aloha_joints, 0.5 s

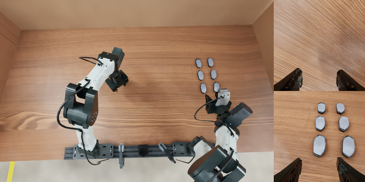R joints -45 62 16 2 -41 -33, 256 -359 85, 85 7 -52, 8 -100 -1, 50. L joints -19 116 86 -67 10 -53, 325 115 72, -15 -10 -98, 59 -81 -1, 40. Camera 19 0 903, 32 3 -95, -2 -100 -4
[-0.327, 2.028, 1.507, -1.168, 0.171, -0.928, 0.42, -0.790, 1.088, 0.287, 0.036, -0.716, -0.583, 0.52]

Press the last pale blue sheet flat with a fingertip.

done
